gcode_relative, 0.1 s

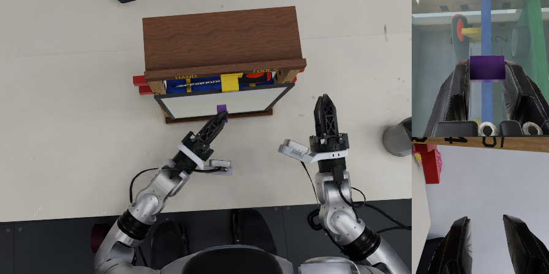R 298 -203 191, 98 4 17, -18 10 98, 31. L 296 -20 135, 71 -70 8, 10 -1 -100, 26. Camera 138 26 831, 17 -1 -99, -8 -100 0

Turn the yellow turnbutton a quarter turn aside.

T1 G91 G1 X3.3 Y-13.9 Z-7.6 A1.1 B2.9 C-1.2 S31.4
T2 G91 G1 X-1.7 Y0.0 Z1.3 A0.0 B-1.0 C0.1 S0.0
